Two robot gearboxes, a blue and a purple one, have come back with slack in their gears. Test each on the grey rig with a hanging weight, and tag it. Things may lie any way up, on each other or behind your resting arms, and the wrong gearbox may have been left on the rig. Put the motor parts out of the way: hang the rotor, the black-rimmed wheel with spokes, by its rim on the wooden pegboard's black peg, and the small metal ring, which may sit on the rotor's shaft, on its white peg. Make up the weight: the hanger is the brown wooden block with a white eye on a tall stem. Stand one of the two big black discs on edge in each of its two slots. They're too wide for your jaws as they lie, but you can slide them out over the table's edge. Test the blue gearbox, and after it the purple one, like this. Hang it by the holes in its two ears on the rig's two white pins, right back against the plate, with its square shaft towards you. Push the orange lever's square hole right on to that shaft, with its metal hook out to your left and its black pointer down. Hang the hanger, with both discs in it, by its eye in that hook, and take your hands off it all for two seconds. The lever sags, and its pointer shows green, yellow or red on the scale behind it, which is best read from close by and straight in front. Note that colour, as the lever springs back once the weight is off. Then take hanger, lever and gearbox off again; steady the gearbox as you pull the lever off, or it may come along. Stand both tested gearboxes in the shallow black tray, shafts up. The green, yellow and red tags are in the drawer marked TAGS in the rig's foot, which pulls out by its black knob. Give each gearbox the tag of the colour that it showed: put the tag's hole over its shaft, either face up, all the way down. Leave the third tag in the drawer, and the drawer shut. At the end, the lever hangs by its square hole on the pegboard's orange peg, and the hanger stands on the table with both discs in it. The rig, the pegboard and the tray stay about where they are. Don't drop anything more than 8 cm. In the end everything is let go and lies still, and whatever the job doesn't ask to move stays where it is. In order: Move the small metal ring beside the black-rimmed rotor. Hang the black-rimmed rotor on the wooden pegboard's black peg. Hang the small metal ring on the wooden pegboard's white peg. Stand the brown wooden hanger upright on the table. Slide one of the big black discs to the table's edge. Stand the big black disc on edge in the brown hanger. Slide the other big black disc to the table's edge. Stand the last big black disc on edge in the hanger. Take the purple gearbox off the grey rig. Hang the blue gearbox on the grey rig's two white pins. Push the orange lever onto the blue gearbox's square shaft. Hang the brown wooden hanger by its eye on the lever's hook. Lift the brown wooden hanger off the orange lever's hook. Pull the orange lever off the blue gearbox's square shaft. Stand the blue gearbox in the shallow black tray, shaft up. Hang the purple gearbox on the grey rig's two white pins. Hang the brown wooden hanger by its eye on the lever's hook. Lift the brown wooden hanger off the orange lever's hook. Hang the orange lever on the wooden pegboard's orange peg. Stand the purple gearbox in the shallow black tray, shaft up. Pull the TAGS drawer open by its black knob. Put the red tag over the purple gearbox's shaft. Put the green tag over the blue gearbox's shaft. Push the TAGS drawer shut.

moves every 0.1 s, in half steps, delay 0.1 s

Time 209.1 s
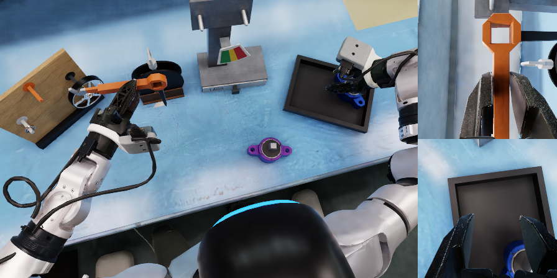C573 R568652334452585523542499591043e582611275 L464614314539507592504599491014e429606230

R440500445499474498500
R435494448501476502500
R440496445503480503500
R441498441503480503500e518474470
R456492464505486505500e511478480
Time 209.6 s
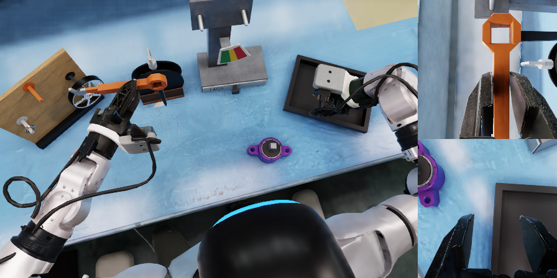C573 R557654320452587511523501597043e587609268 L464614314539507592504599491014e429606230

R456496462503486505500
R453504451501486504500
R450502444501484502500
R460496463501488502500
R466496471503490503500
